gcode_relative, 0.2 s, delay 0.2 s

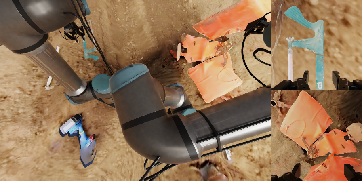R 379 -326 618, 49 -1 -87, 2 100 0, 87. L 283 656 277, -1 -11 -99, -63 77 -8, 52. Camera -146 -16 995, 29 14 -95, 40 -91 -1

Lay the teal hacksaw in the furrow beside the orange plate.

T2 G91 G1 X0.3 Y-0.9 Z-7.7 A0.0 B0.0 C0.0 S51.6
